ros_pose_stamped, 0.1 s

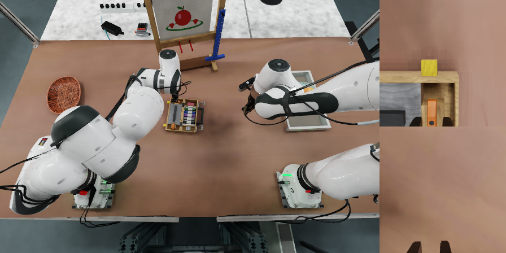R 343 -291 117, 0 -1 -100, 56 -83 0, 19. L 456 110 61, 0 0 -100, 99 -10 0, 21. Camera -58 18 928, 36 1 -93, 0 -100 -1
right_pose: {position: {x: 0.3433, y: -0.2908, z: 0.1166}, orientation: {x: 0.956, y: 0.294, z: -0.003, w: 0.002}}
right_gripper: {position: 0.0195}
left_pose: {position: {x: 0.4557, y: 0.1098, z: 0.0613}, orientation: {x: -0.742, y: -0.671, z: -0.001, w: 0.001}}
left_gripper: {position: 0.0207}

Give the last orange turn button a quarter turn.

right_pose: {position: {x: 0.3435, y: -0.2906, z: 0.1166}, orientation: {x: 0.956, y: 0.294, z: -0.003, w: 0.002}}
right_gripper: {position: 0.0201}
left_pose: {position: {x: 0.4540, y: 0.1098, z: 0.0537}, orientation: {x: -0.742, y: -0.671, z: -0.001, w: 0.001}}
left_gripper: {position: 0.0201}
